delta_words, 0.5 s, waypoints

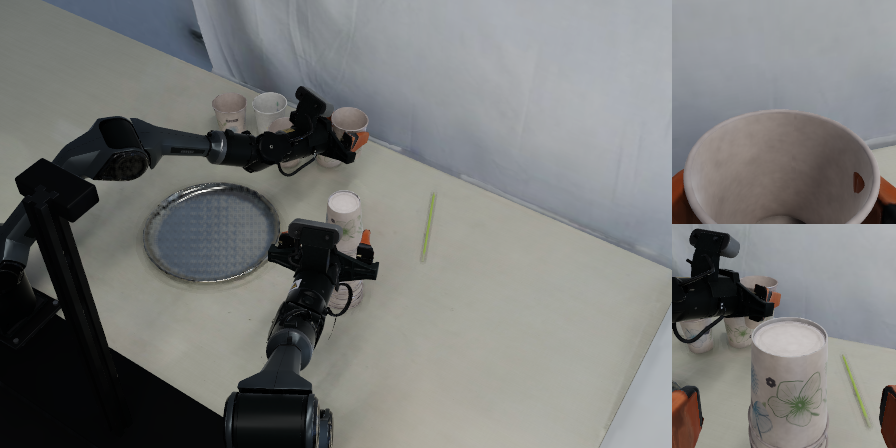R -2 980 910, 23 19 95, 97 0 -23, 91. L 26 1068 1266, 72 28 63, 66 0 -75, 67. Camera 1215, 0 72 69, 100 0 0

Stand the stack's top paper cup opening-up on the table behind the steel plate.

R right 6 down 1 away 25 tipaway 0 open 1 L right 2 down 26 away 3 tipaway 0 close 6
